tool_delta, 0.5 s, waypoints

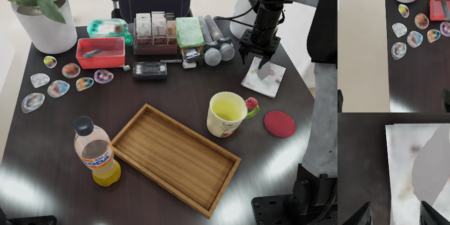R 287 523 547, 8 100 -3, 87 -9 -48, 47. L -380 251 320, -5 89 46, 99 -1 11, 98. Camera 562, 3 83 56, 100 -4 0

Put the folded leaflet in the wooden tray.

R498500523497497500501
